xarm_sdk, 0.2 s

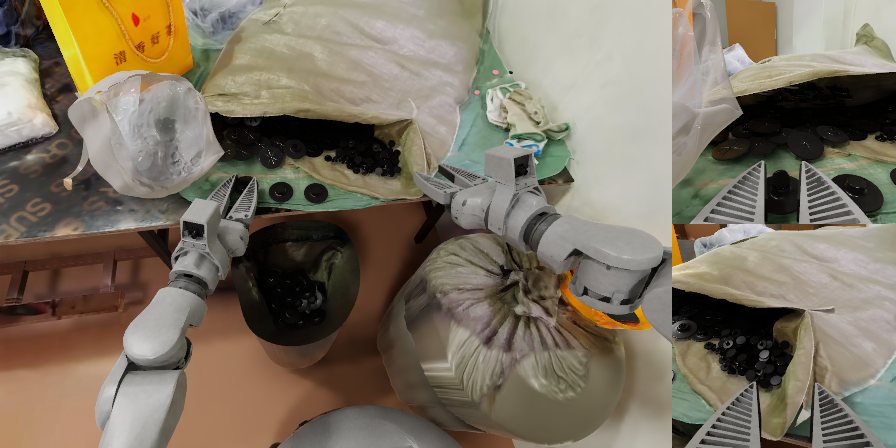R 716 -117 90, 80 25 -55, 29 -96 -1, 48. L 750 245 29, 93 -27 -24, -27 -96 0, 29. Camera 340 158 601, 47 -14 -87, -10 -99 10
right.set_servo_cartesian([715.8, -116.9, 90.4, -179.1, -56.9, 16.1])
right.set_gripper_position(343)
left.set_servo_cartesian([750.4, 244.6, 28.8, 179.0, -76.3, -14.9])
left.set_gripper_position(207)

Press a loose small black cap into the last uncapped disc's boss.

right.set_servo_cartesian([715.8, -116.8, 90.4, -179.1, -56.9, 16.1])
right.set_gripper_position(356)
left.set_servo_cartesian([752.3, 245.2, 29.1, 178.9, -76.3, -14.7])
left.set_gripper_position(74)
